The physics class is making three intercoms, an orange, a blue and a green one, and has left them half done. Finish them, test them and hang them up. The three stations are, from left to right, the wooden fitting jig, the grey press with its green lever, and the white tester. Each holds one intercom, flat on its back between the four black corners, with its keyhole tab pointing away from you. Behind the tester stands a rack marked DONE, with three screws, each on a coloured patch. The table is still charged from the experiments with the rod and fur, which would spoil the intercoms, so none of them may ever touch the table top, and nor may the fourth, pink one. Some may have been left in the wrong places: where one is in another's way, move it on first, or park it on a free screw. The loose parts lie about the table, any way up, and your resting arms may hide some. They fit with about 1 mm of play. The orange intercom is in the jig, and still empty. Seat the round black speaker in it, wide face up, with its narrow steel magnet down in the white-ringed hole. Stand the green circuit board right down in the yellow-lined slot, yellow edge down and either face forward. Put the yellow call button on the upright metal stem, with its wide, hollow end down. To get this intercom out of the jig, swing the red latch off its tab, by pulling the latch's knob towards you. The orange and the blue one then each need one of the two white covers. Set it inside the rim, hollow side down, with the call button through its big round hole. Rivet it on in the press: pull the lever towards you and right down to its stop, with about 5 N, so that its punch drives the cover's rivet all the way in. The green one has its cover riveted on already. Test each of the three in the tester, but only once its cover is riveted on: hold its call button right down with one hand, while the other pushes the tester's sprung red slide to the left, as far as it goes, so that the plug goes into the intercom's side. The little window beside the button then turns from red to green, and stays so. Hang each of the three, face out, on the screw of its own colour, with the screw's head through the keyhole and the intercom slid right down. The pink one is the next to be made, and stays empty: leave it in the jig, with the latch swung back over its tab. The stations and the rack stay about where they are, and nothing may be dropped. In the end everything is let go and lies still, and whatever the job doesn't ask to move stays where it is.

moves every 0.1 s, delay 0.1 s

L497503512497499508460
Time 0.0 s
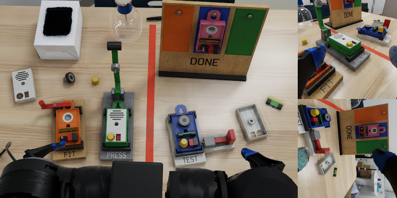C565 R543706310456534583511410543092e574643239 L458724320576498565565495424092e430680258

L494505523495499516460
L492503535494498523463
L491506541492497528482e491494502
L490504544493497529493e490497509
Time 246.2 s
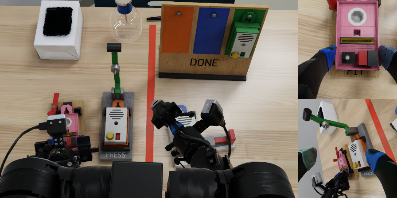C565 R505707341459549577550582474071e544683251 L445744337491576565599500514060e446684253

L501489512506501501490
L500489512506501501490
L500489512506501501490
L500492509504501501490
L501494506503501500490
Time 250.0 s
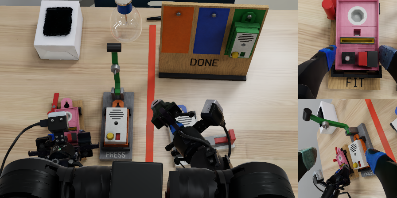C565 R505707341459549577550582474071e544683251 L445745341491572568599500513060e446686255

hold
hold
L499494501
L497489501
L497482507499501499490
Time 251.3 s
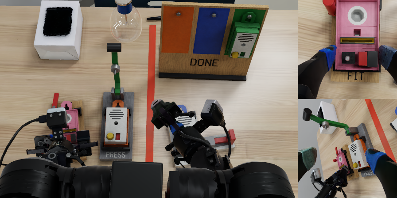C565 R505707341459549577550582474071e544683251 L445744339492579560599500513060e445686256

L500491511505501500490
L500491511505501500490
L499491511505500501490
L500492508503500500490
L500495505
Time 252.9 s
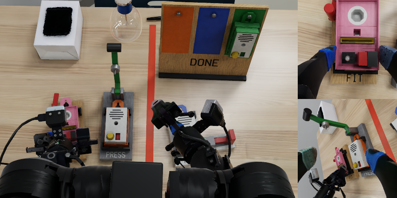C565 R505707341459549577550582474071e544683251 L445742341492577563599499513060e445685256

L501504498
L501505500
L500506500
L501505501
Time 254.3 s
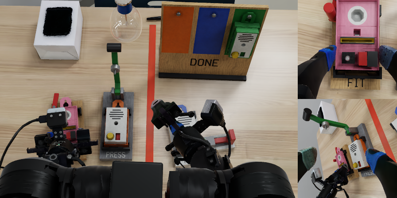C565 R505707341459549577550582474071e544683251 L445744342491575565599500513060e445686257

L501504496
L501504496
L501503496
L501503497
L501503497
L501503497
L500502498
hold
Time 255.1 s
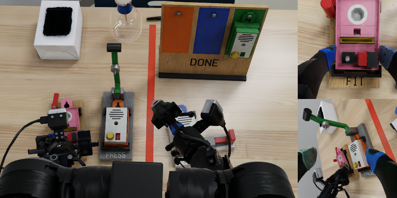C565 R505707341459549577550582474071e544683251 L445745341492576564599500513060e445686257

hold
L498499500499500500490
L497499501498500500490
L498498502497500499490
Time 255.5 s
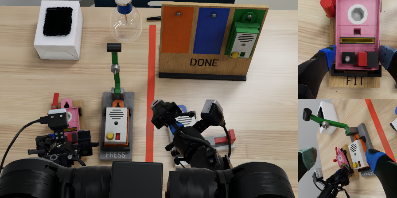C565 R505707341459549577550582474071e544683251 L445745341492577563599500513060e445686257

L498498503
L498497504498500500490
L498497505
L499497506499500500490
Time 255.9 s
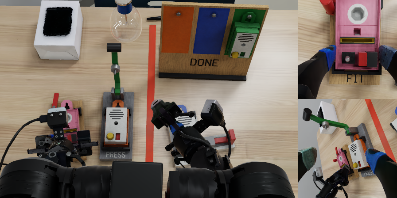C565 R505707341459549577550582474071e544683251 L445746340493580559599499513060e445686258

L500498506
L500500507
L500500500500500500490
L500500500
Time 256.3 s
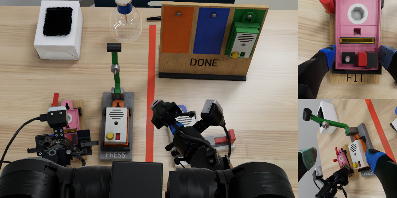C565 R505707341459549577550582474071e544683251 L445746340493581558599499513060e445686258

L500498501
hold
L499494500
L499489501
L499483505500500500490
L498479509499500499490
L498483512
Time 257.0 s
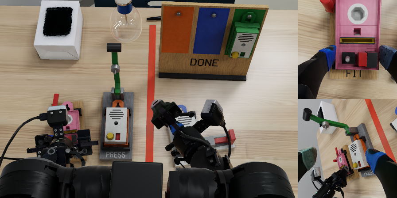C565 R505707341459549577550582474071e544683251 L446744339493583555599499513060e444686258

L497486516504500501490
L498491515505500501490
L499494514505500501490
L498494513505500502490
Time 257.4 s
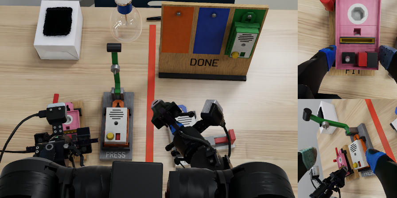C565 R505707341459549577550582474071e544683251 L446743338495586550599498514060e444686259

L499492513506500501490
L499490513506500501490
L499490512506500501490
L499490512505500501490
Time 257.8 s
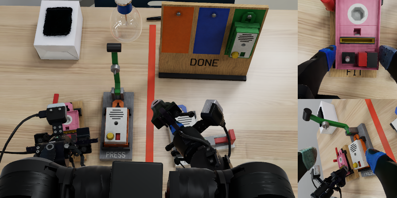C565 R505707341459549577550582474071e544683251 L446744338494586550599499514060e444687259

L499491511505500501490
L499492509504501501490
L500495506
L499497504
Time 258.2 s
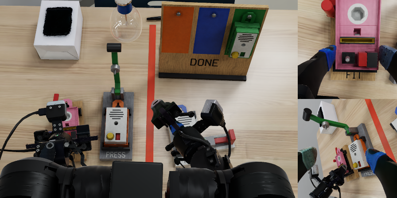C565 R505707341459549577550582474071e544683251 L446742340494585553599499514060e444687260

L500498502
hold
hold
hold
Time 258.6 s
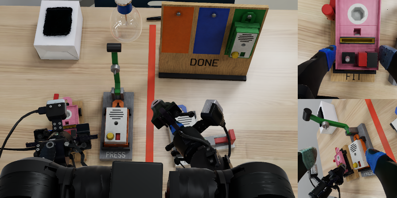C565 R505707341459549577550582474071e544683251 L446742341494584554599499514060e444687260

hold
L499501497
L499502494
L499502494
L500504494
L501504495
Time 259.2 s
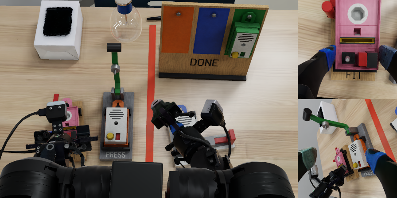C565 R505707341459549577550582474071e544683251 L446742340493584554599499513060e444686259

L501506496
L501508497
L500509498
L501509499
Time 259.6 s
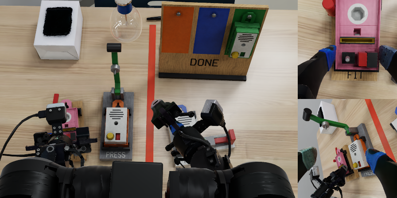C565 R505707341459549577550582474071e544683251 L445743340493583555599500513060e444686259

L501508500
L501507500
L501505500
L501504500
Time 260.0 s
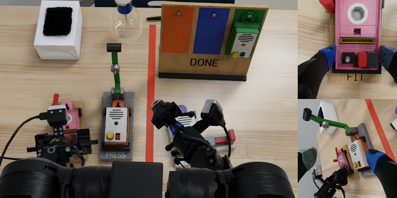C565 R505707341459549577550582474071e544683251 L445746340493583555599500513060e444687259

L500500500
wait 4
L499500499498500500490
L500500498
L500500499497500500490
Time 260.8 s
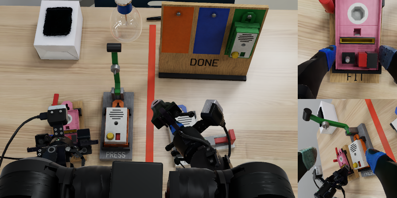C565 R505707341459549577550582474071e544683251 L445746339493584554599499513060e444687259

L500500498497500500490
L500499499498500500490
L500502500
L501504501
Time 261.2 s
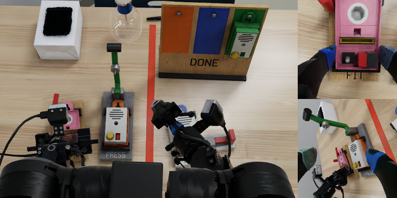C565 R505707341459549577550582474071e544683251 L446745339494585552599500513060e444687260

L501504500
L501502500
hold
hold
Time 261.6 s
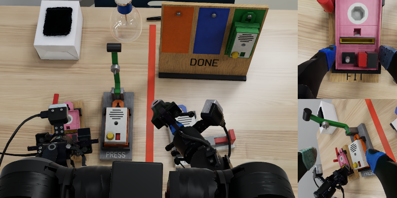C565 R505707341459549577550582474071e544683251 L446746339493586551599500513060e444687260

L500501499499500499514
L500501499499500499513
L500501500499500500511
L500502499
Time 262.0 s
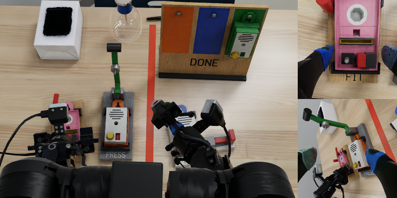C565 R505707341459549577550582474071e544683251 L446746340494585552599500513071e444687260

hold
hold
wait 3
L499490496
L499480494
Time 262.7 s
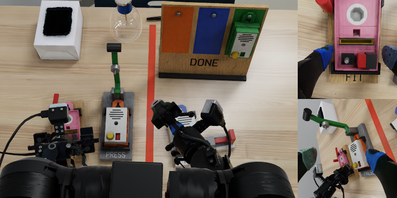C565 R505707341459549577550582474071e544683251 L446746339494586551599499513071e444687261

L495474500500493500460
L490474505499487499460
L486481515498480498472
L478488524498474499491
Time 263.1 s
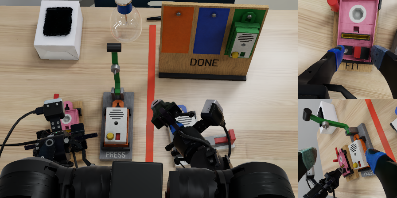C565 R505707341459549577550582474071e544683251 L446739338492588547598498520039e444687260

L480492529498473499500
L486493529498474497500
L489492526499478497500
L490492523500482498500e520503534
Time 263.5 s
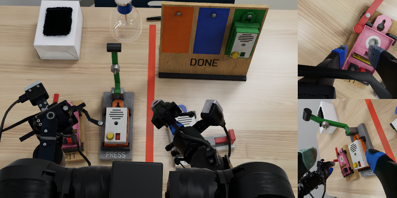C565 R505707341459549577550582474071e544683251 L436736347475591534582501558031e448691274

L495495514500491499500e517502520
L503498507501497498500
L503500502
hold
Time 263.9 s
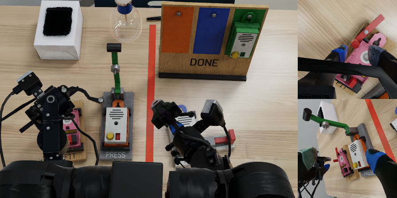C565 R505707341459549577550582474071e544683251 L434734352472591531574500567031e453691281

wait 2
L500509501
L498517501
L499521501499501499500
L498520502
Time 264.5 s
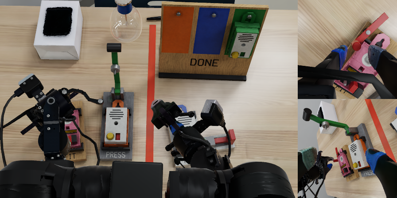C565 R505707341459549577550582474071e544683251 L433738352472591531574500567031e453691281

L499511502500500499476
L500503501500500499476
L500499502501500500488
L499498502501500500494
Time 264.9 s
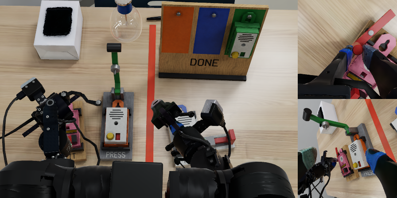C565 R505707341459549577550582474071e544683251 L433743352473592530575500566014e454691282

L499498501501500500494
L498499501501499500494
L497499501500507500490
L495499501500514500490
L494499501500518500490
L494499502501518500490
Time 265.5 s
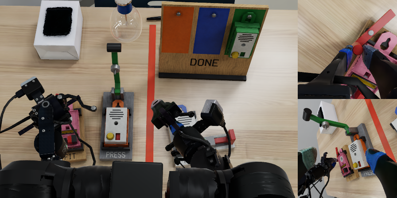C565 R505707341459549577550582474071e544683251 L433743352478592533583500556014e451691281

L494499502501518500490
L494500502501518501490
L494500502501517501490
L494499502500517500490
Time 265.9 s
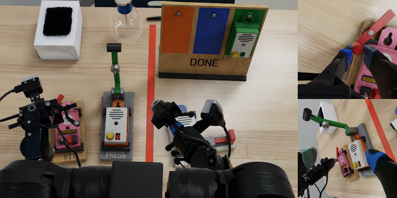C565 R505707341459549577550582474071e544683251 L431743353487592538594499533014e445690279

L495499503500518500490
L495499504500518500490
L495499504500518500490
L496498505501518500490
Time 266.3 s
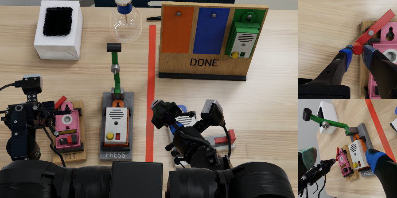C565 R505707341459549577550582474071e544683251 L429743354497591540600499508014e439688279

L496498505501517500490
L496498505500517500490
L497498505500518500490
L497498505501518500490
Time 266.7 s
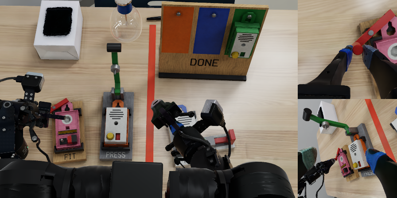C565 R505707341459549577550582474071e544683251 L428743355506591540599499486014e434686281

L497498505501518500490
L498498506500518500490
L498498506500518500490
L498498506500518500490e481483515
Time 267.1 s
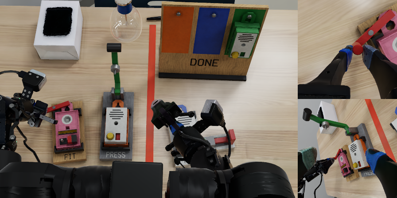C565 R505707341459549577550582474071e544683251 L427743356518591537591499458014e428682286

L498498506500518500490e479480516
L497498505500518500490
L498498504500510500490
L498498502500503500490
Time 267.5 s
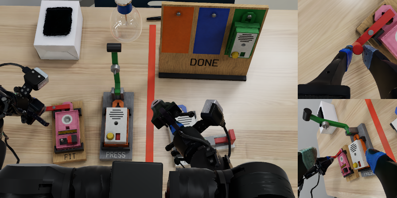C565 R505707341459549577550582474071e544683251 L427743358526591532578499438014e421676292

hold
L500499502
L500499502
hold
